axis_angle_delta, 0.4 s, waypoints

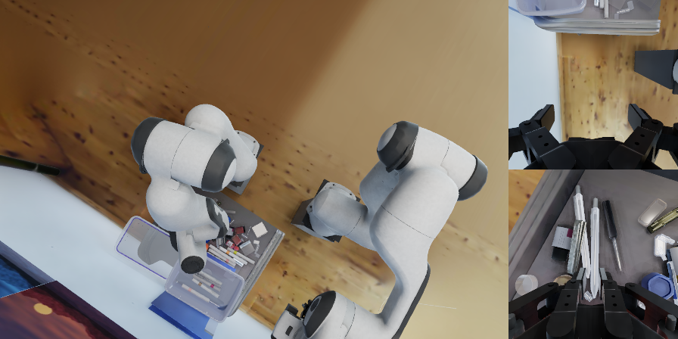R 278 -240 32, -23 -35 -91, -43 87 -23, 16. L 340 224 318, 4 1 -100, -100 4 -4, 85. Camera 139 -35 1259, -14 -8 -99, -49 87 0

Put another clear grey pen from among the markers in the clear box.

right position: -0.2 0.1 -0.5; rotation: 0.95 -0.32 -0.06 1.5; gripper: 1.6
